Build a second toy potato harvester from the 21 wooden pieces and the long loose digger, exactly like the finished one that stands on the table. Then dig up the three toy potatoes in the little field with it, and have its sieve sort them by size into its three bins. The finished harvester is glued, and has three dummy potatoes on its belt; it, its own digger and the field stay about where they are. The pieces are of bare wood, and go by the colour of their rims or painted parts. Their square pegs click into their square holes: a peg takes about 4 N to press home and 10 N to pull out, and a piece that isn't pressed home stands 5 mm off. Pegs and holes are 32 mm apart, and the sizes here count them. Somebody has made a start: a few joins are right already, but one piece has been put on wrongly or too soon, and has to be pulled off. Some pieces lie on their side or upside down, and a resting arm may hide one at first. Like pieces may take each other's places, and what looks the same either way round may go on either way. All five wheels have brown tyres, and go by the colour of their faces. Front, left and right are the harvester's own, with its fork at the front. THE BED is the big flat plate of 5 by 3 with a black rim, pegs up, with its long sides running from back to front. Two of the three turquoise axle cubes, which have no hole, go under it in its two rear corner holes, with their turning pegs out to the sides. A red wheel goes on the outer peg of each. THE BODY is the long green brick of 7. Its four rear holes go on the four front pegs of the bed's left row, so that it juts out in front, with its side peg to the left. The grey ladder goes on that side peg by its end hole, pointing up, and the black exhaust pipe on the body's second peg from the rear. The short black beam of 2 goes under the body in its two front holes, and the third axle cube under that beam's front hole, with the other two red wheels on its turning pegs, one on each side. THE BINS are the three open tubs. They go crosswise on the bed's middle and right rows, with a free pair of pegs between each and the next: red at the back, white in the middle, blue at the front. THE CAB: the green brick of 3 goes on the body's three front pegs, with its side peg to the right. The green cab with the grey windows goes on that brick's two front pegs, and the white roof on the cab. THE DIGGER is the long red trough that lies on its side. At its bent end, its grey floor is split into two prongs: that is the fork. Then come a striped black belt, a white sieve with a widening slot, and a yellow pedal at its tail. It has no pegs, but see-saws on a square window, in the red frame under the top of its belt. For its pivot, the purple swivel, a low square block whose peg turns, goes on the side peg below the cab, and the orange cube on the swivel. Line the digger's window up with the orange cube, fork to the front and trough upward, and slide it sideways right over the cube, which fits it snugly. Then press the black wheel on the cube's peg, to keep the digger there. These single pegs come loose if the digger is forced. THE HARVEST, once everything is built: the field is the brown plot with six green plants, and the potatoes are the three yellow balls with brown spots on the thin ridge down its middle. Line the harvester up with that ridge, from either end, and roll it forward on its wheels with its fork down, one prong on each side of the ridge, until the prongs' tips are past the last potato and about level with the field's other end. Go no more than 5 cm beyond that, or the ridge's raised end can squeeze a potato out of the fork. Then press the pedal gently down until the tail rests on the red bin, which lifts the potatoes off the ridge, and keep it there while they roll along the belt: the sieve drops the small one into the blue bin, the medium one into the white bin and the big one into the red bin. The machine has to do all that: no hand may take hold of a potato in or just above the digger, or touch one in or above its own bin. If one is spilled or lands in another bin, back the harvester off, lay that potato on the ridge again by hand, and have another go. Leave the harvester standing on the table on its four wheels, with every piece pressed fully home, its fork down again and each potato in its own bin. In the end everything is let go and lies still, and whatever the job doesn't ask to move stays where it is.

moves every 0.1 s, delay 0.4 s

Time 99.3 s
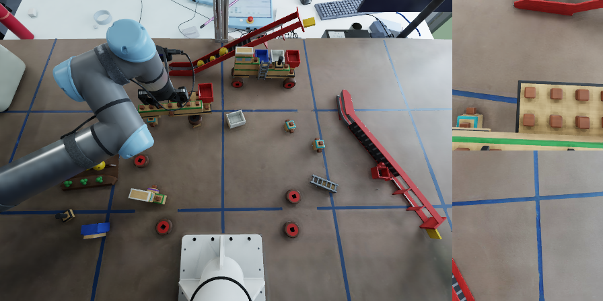C571 R700625317491600500600509498088 L452647343496599517600502509078

hold
hold
hold
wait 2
L488498493
